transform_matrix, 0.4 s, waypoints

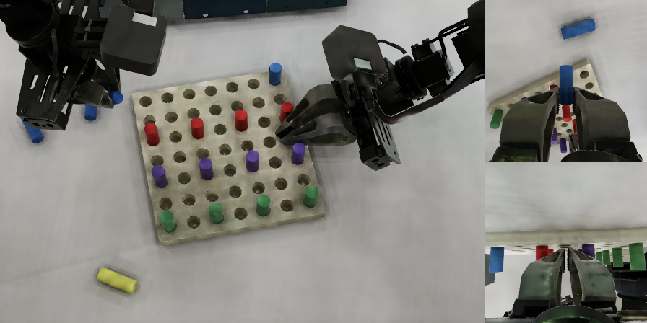R 342 -46 28, -16 82 -55, -98 -17 2, 2. L 363 149 80, 6 -26 -96, 97 -21 12, 12. Camera -1 5 702, 42 0 -91, 0 -100 0
right matrix: 0.078 -0.985 -0.156 0.342 -0.545 -0.173 0.820 -0.046 -0.834 0.021 -0.551 0.028; gripper: 0.002
left matrix: 0.234 0.970 0.057 0.363 0.942 -0.212 -0.262 0.149 -0.242 0.115 -0.963 0.080; gripper: 0.012

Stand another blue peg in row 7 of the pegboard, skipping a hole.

right matrix: 0.081 -0.981 -0.175 0.336 -0.568 -0.190 0.801 -0.046 -0.819 0.035 -0.573 0.015
left matrix: 0.022 0.999 0.034 0.386 0.765 0.005 -0.644 0.079 -0.644 0.040 -0.764 0.083; gripper: 0.000
